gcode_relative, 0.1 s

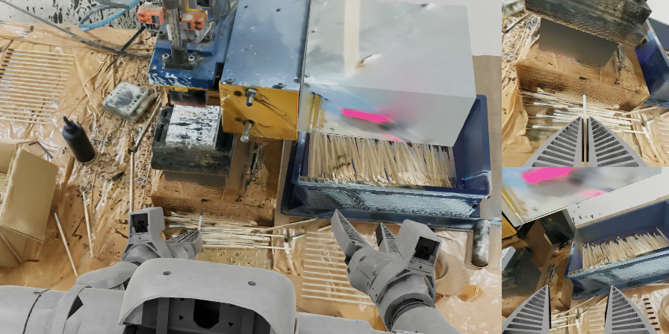R 360 -168 255, 83 23 -51, 3 -93 -37, 72. L 390 123 96, 70 -21 -68, 3 -95 32, 4. Camera -172 -56 1147, 57 7 -82, 12 -99 0

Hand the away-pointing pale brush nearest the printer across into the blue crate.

T1 G91 G1 X-0.7 Y8.4 Z-4.8 A2.0 B1.2 C0.8 S62.8
T2 G91 G1 X3.1 Y-10.9 Z5.1 A-1.8 B-0.1 C-0.6 S0.7
